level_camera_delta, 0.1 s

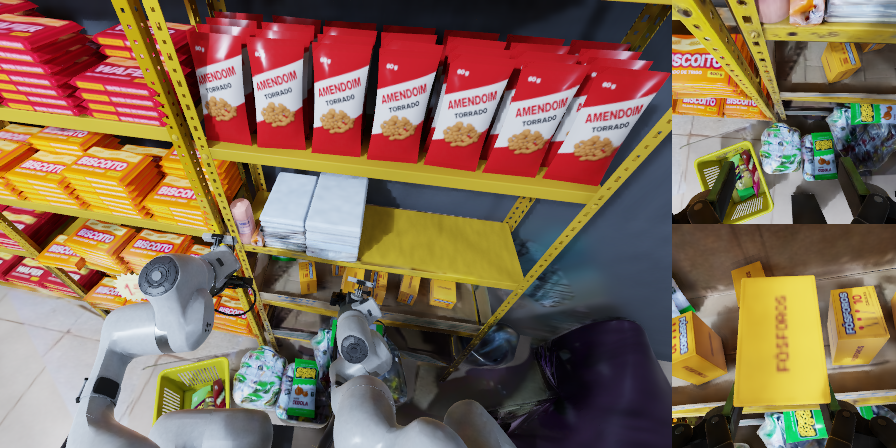R 79 969 519, 3 63 78, 97 15 -17, 67. L -274 743 434, 4 87 49, 100 1 -8, 90. Camera 1146, 2 75 66, 100 -3 0

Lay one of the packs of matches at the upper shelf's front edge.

R510466451500506510460
